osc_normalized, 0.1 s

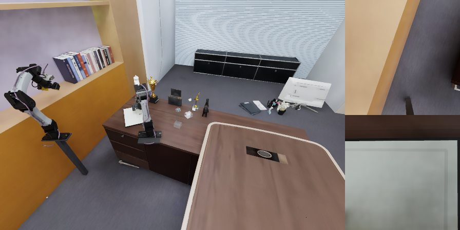R 350 -254 20, 47 31 -82, 36 -92 -14, 91. L 273 438 312, 48 -2 -87, -1 -100 1, 94. Camera -829 -583 908, 77 -1 -64, -2 -100 -1

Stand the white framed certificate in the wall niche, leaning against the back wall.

[0.005, 0.039, -0.001, 0.010, -0.012, 0.039, -0.94, 0.000, 0.000, 0.000, 0.000, 0.000, 0.000, -1.00]
